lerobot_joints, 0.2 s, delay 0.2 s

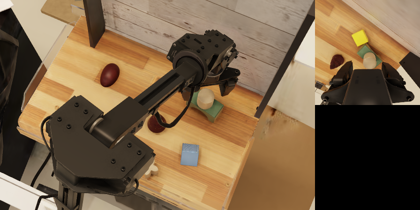R joints -14 18 12 2 60 -48, 336 -75 87, 0 1 -100, 55 -84 -1, 56. Camera 6 -137 864, 33 15 -93, 41 -91 0
{"j1.pos": -13.9, "j2.pos": 18.2, "j3.pos": 11.5, "j4.pos": 2.4, "j5.pos": 60.0, "j6.pos": -48.3, "grip.pos": 99}

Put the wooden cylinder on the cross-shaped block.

{"j1.pos": -14.2, "j2.pos": 18.7, "j3.pos": 11.3, "j4.pos": 2.0, "j5.pos": 59.9, "j6.pos": -48.0, "grip.pos": 100}
